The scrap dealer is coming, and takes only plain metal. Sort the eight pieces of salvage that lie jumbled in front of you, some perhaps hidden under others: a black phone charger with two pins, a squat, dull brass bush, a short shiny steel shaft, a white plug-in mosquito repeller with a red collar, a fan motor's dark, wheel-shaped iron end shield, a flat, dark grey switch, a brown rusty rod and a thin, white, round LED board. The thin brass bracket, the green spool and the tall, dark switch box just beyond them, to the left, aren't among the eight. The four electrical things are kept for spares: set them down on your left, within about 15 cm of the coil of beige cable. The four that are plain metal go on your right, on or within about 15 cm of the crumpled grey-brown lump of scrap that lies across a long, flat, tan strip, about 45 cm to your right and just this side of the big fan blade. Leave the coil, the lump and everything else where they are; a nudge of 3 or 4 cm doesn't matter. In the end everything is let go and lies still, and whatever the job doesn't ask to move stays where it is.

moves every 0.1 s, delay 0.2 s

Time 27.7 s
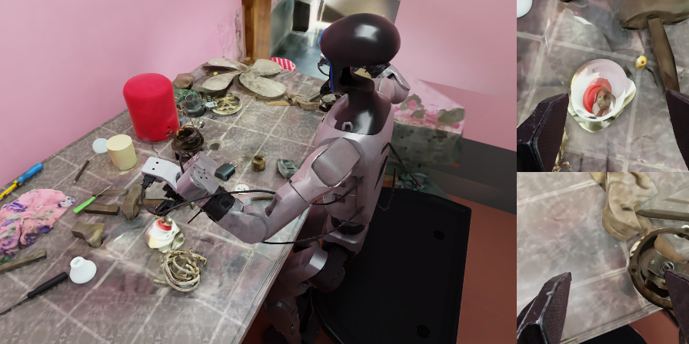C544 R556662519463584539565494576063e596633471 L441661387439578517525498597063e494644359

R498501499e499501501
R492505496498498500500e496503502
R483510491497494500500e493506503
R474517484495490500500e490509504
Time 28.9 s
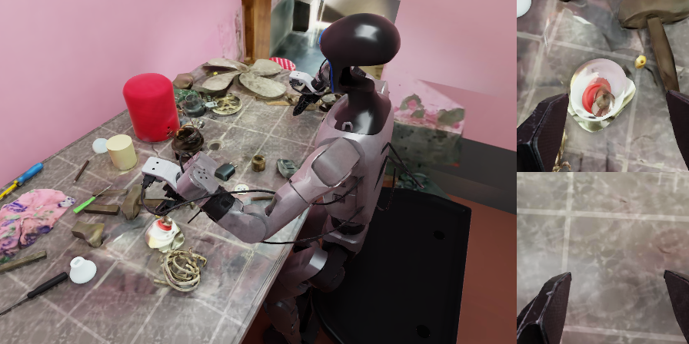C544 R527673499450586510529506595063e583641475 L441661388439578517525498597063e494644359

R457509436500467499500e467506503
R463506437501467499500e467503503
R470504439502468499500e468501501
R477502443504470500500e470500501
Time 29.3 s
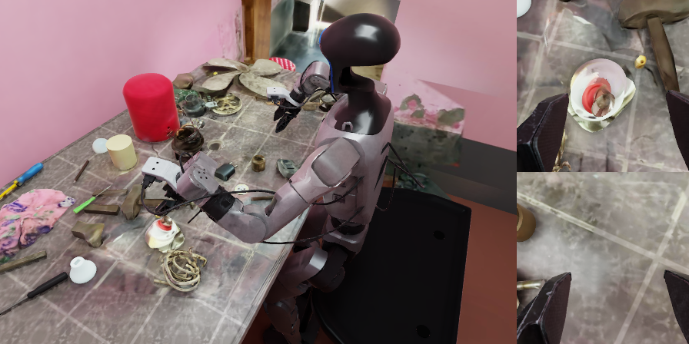C544 R509676476450586487487507599063e570643477 L441661388439578517525498597063e494644359

R483502448504473500500e473499500
R488501455504476500500e476498499
R491501463504480500500e479497499
R494500472504484500500e484498499
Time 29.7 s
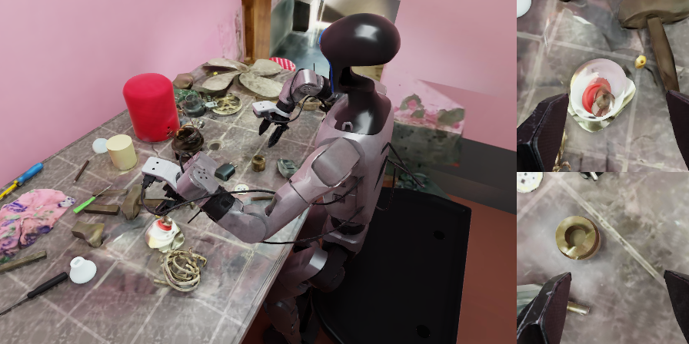C544 R502676459456587476457503590063e561643477 L441661388439578517525498597063e494644359

R496500481502489500500e489498499
R497499489501494501500e494500499
R498499494500497501500
R497497496
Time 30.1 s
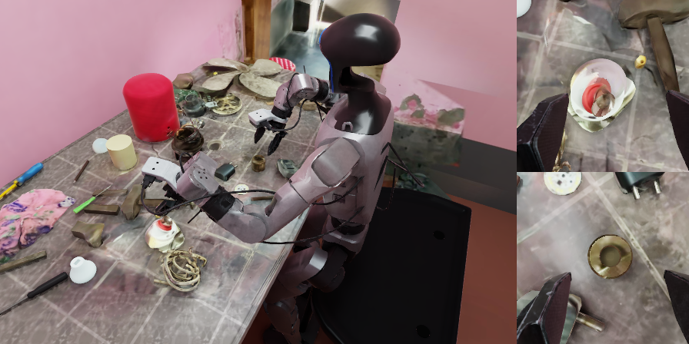C544 R502677453461588473445501584063e557642477 L441661388439578517525498597063e494644359

R497498496
R497498496
R497498496
R497498498
R498498498
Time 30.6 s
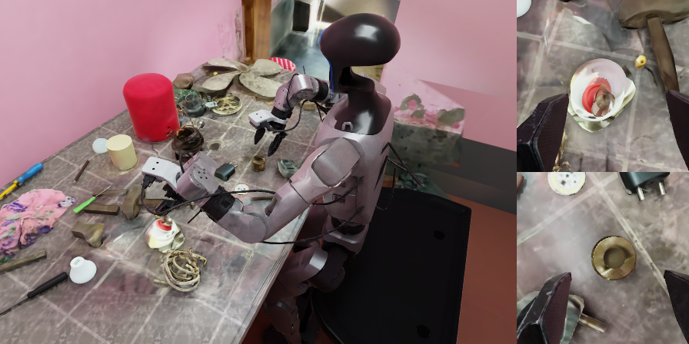C544 R502676452460588473445501583063e557642477 L441661388439578517525498597063e494644359

hold
hold
hold
hold
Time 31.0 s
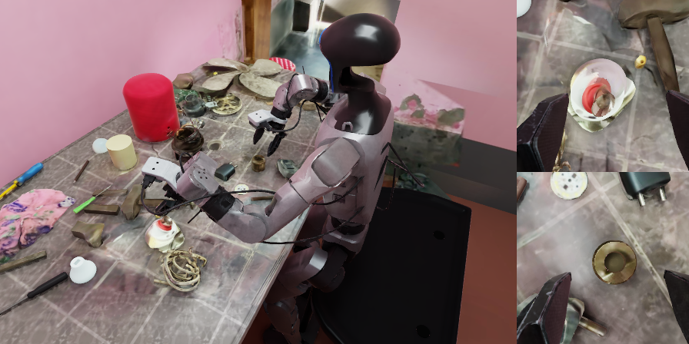C544 R501676452460587472444500583063e556642477 L441661388439578517525498597063e494644359

R499506500
R498512499
R497517498
R499515500
R498515500
R498516500
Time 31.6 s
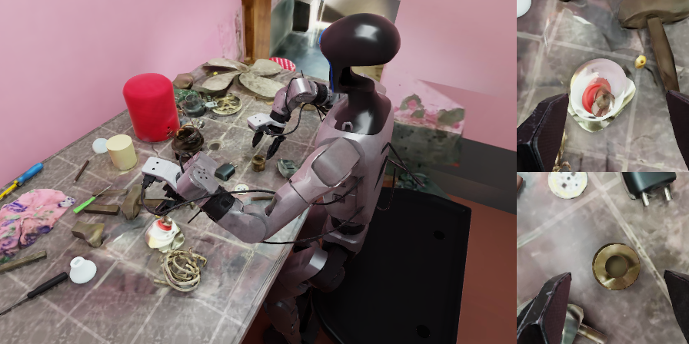C544 R500680451460587472443500582063e557644476 L441661388439578517525498597063e494644359

R498518499
R498519499
R499514499
R499513499
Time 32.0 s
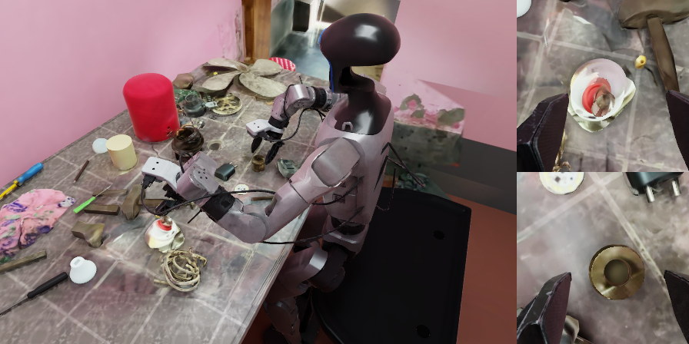C544 R499685451460587472443500582063e557645475 L441661388439578517525498597063e494644359

R499513499
R499513499
R500512500e501500500
R501508500500500500460
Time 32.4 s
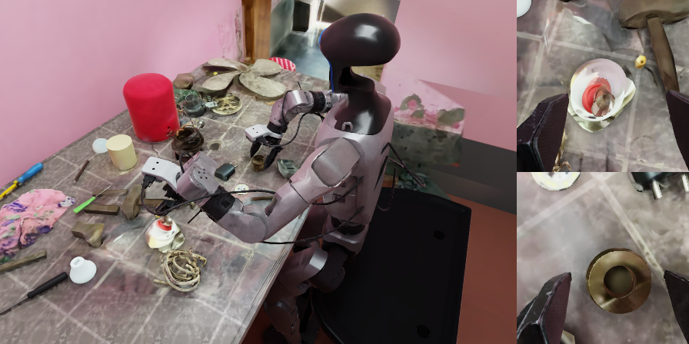C544 R498689450460587472444500583063e557646474 L441661388439578517525498597063e494644359

R502505499499500499460
R501501498499500500460
R501501499499501499460
R501501499500500499460
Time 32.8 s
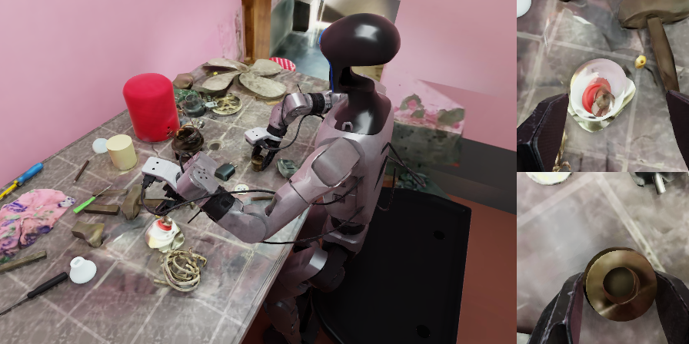C544 R498690451459587473444499583044e558646474 L441661388439578517525498597063e494644359

R501501500500500499460
R501496500
R502491500
R501482500
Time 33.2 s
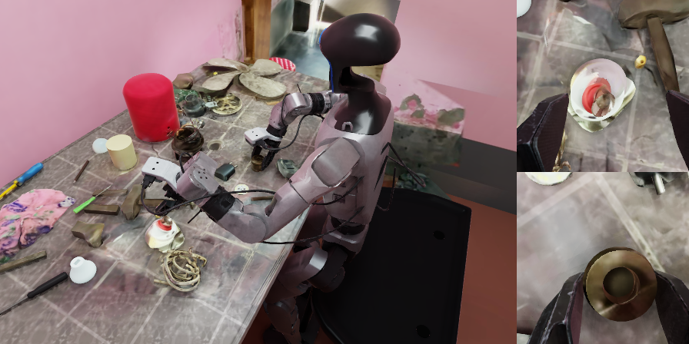C544 R498690451460587473444499583044e557646475 L441661388439578517525498597063e494644359

R498474500
R499464503498500504490
R504459507497500505490
R506462510497500506490
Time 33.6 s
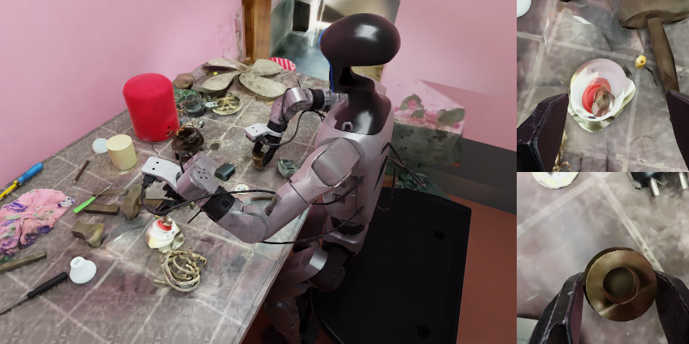C544 R499684451461588473444500583044e557644476 L441661388439578517525498597063e494644359

R506469509497499507490
R504482505498499505490
R500489502499499504490
R497494498499499503490
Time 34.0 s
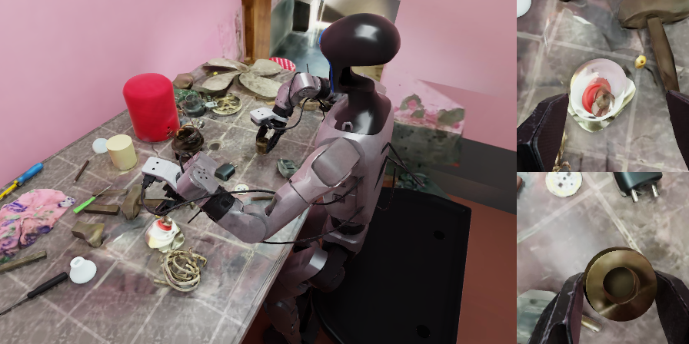C544 R502675455457586471445500583044e560641479 L441661388439578517525498597063e494644359

R497496500
R498496500e501495503
R498496500e501495503
R498497500
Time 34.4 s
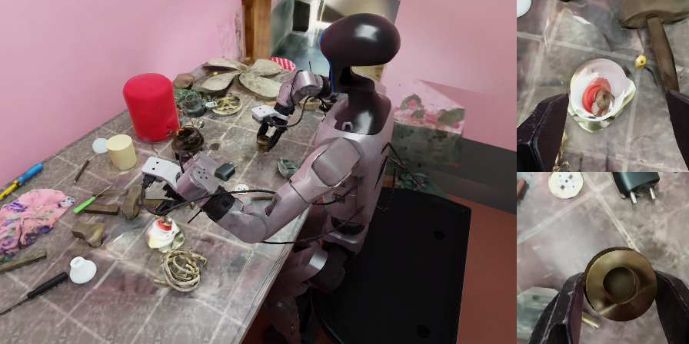C544 R502674454456585470444500583044e561640479 L441661388439578517525498597063e494644359

R498499499
hold
R499500504499502500490e502500500
R500503515497508500490e508502500
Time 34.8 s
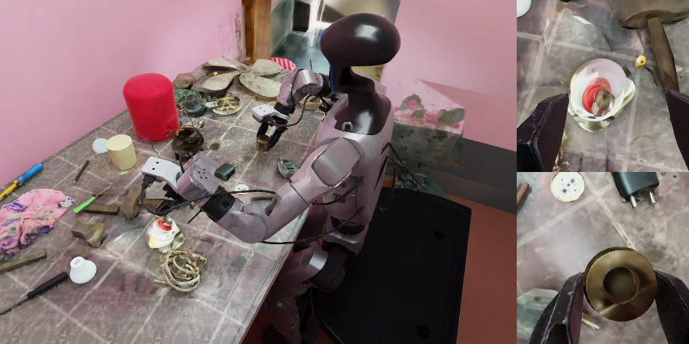C544 R502673454455584470444500583044e562639480 L441661388439578517525498597063e494644359

R504506532495517499490e518504499
R511510550494526499490e528505497
R520512567495533499490e535504495
R532513580496537499490e541502493
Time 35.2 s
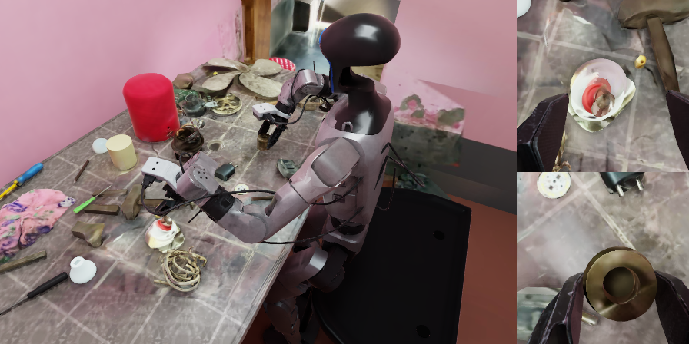C544 R504676462452583472458506591044e567640479 L441661388439578517525498597063e494644359

R546512589499539499490e542498492
R559508591503539498490e542494490
R570503587506537497490e540490490
R574496577507534496490e535487490
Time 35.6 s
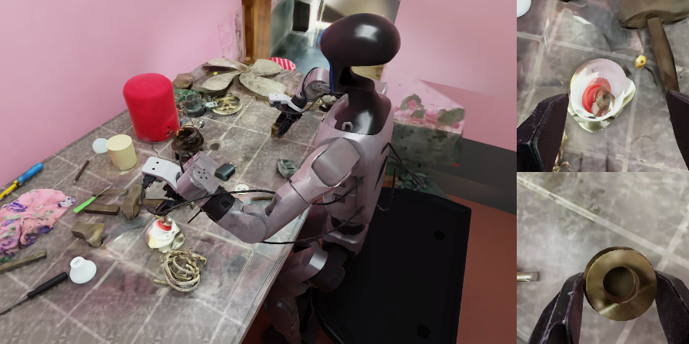C544 R519683489448585492503511599044e581641476 L441661388439578517525498597063e494644359

R571492564508529496490e530485491
R559488549508522497490e523487493
R540489532507513498490e515490495
R520491518504506499490e507494498
